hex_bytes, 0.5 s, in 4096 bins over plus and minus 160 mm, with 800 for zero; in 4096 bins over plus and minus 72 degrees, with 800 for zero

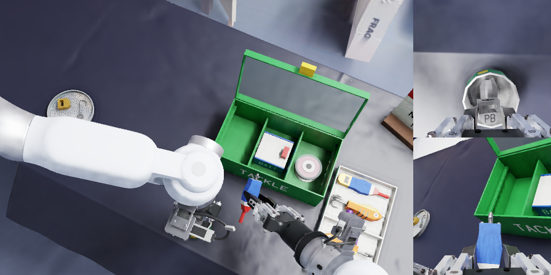R 95 880 236, -48 56 67, 79 61 5, 32. L -18 957 213, 0 100 1, -92 0 39, 27. Camera 1026, 0 92 38, 100 0 0

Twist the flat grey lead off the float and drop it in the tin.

800800800800800800C837FD80292D7FD803801D4D
